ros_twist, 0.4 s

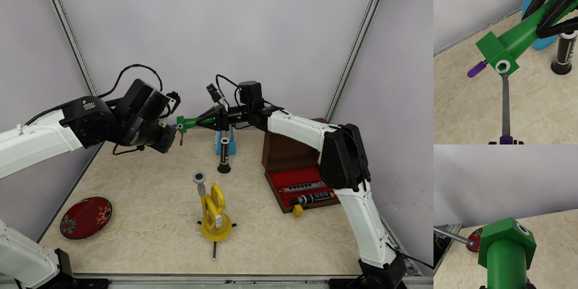R 412 61 275, -12 98 -12, 97 9 -24, 26. L 299 147 307, 77 -17 -61, -39 -89 -24, 8. Camera -170 7 659, 77 0 -64, 0 -100 0

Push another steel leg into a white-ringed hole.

right_twist: {linear: {x: 0.000, y: 0.000, z: 0.000}, angular: {x: 0.00, y: 0.00, z: 0.00}}
right_gripper: {position: 0.016}
left_twist: {linear: {x: -0.001, y: 0.001, z: -0.002}, angular: {x: 0.00, y: 0.00, z: 0.00}}
left_gripper: {position: 0.003}
